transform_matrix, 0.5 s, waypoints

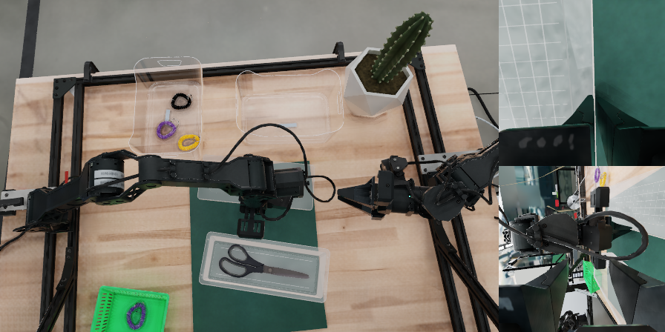R -34 -186 169, 21 95 -21, -5 -21 -98, 38. L -3 -6 18, -1 -5 -100, -98 19 0, 1. Camera -197 16 966, 29 -2 -96, -9 -100 -1
right matrix: 0.977 -0.050 0.210 -0.034 -0.215 -0.207 0.954 -0.186 -0.004 -0.977 -0.213 0.169; gripper: 0.038
left matrix: -0.188 -0.982 -0.012 -0.003 -0.981 0.189 -0.045 -0.006 0.047 0.003 -0.999 0.018; gripper: 0.001

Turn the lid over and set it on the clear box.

right matrix: 0.977 -0.053 0.208 -0.033 -0.215 -0.210 0.954 -0.184 -0.007 -0.976 -0.216 0.168
left matrix: -0.199 -0.979 -0.034 -0.025 -0.970 0.202 -0.138 0.007 0.142 0.006 -0.990 0.091; gripper: 0.000
